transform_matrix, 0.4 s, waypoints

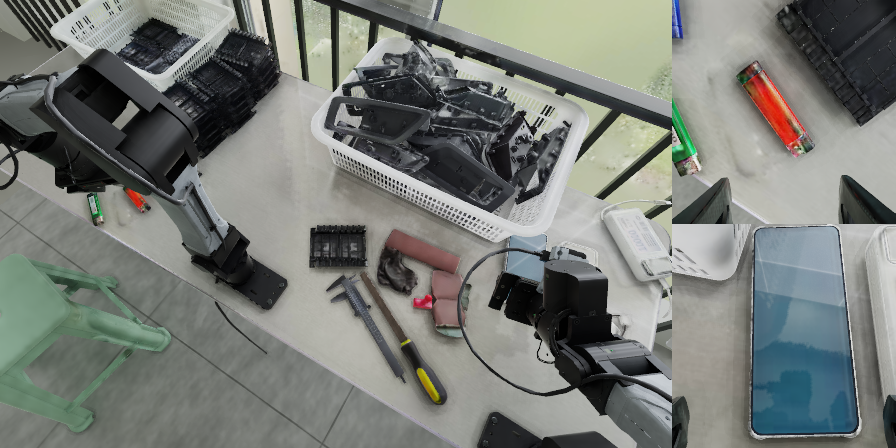R 239 -175 64, 64 18 -75, 24 -97 -2, 97. L -5 595 97, 18 12 -98, 69 -73 4, 53. Camera -114 2 695, 39 26 -88, 54 -84 -1
right matrix: 0.731 0.241 0.639 0.239 0.166 -0.970 0.175 -0.175 0.662 -0.022 -0.749 0.064; gripper: 0.097
left matrix: 0.703 0.687 0.184 -0.005 0.678 -0.725 0.122 0.595 0.218 0.039 -0.975 0.097; gripper: 0.053

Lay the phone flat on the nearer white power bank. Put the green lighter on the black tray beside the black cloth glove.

right matrix: 0.767 0.236 0.597 0.230 0.187 -0.972 0.144 -0.180 0.614 0.001 -0.789 0.043; gripper: 0.098
left matrix: 0.524 0.844 0.113 -0.049 0.828 -0.536 0.166 0.645 0.201 0.007 -0.980 0.083; gripper: 0.045
